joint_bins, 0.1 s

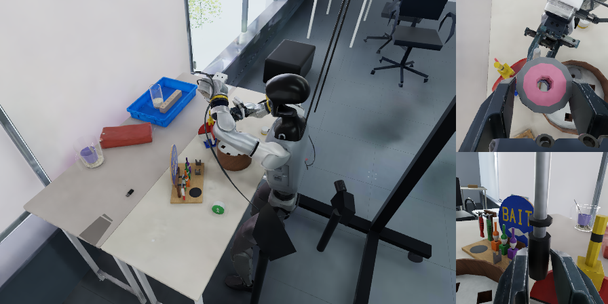R joints -28 -71 51 6 76 -38 44, 302 -120 159, 49 87 9, 87 -49 4, 17. L joints -119 29 -62 30 -47 58 -72, 294 -83 287, 1 -63 -78, -100 6 -6, 40. Camera -102 813 966, 26 -66 -70, -93 -38 1

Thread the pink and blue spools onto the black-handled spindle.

128 128 128 128 128 128 128 0 127 125 128 132 128 128 128 0
